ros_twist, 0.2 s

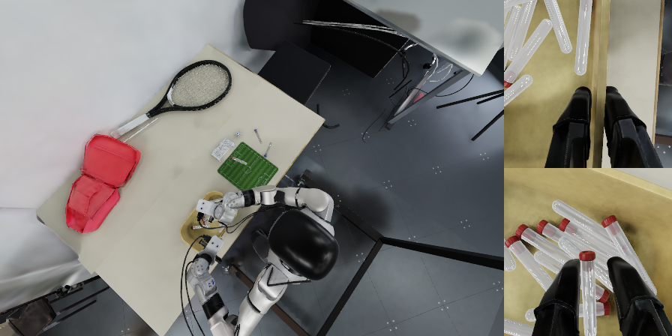R 309 107 47, 46 16 -88, 35 -94 1, 22. L 210 190 50, 12 -54 -83, -99 -8 -9, 5. Camera 162 23 880, 15 -19 -97, -79 -61 0

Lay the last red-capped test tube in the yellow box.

right_twist: {linear: {x: 0.113, y: -0.186, z: 0.166}, angular: {x: 0.22, y: -0.55, z: 0.15}}
right_gripper: {position: 0.028}
left_twist: {linear: {x: 0.000, y: 0.000, z: 0.000}, angular: {x: 0.00, y: 0.00, z: 0.00}}
left_gripper: {position: 0.000}
